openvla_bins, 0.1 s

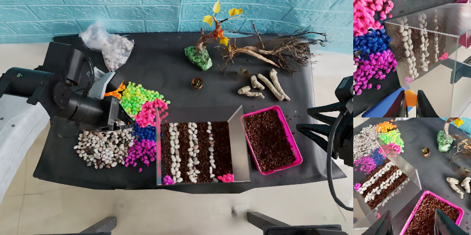R 250 6 468, -65 -23 72, 64 -69 35, 41. L -115 13 581, 62 26 74, 78 -9 -62, 12. Camera 729, 1 -24 -97

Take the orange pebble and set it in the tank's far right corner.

120 128 129 132 120 117 104 136 130 122 126 140 122 21
